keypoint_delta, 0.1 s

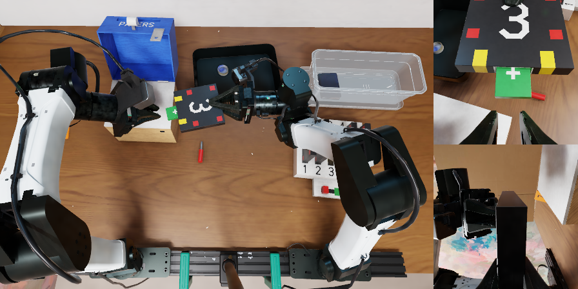R -7 585 300, -100 1 -2, 1 100 0, 14. L -143 572 270, 75 63 19, 24 0 -97, 17. Camera 786, 0 95 32, 100 0 0

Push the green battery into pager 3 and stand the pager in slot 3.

R500500500500514500500486500 L479530498524457518534457486
